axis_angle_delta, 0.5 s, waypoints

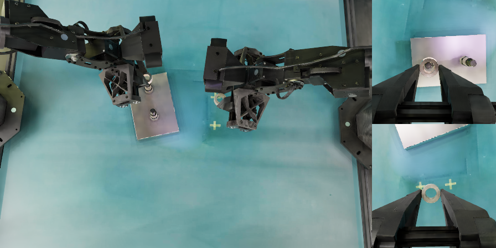R 25 -83 131, 3 42 -91, 100 -9 -1, 24. L 72 86 114, 8 -45 -89, -98 -19 1, 24. Camera -181 4 786, 22 -2 -97, 3 -100 3

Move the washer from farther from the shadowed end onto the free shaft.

right gripper: 1.3
left position: 0.2 0.0 -1.1; rotation: 0.91 0.17 0.36 0.8; gripper: 1.3
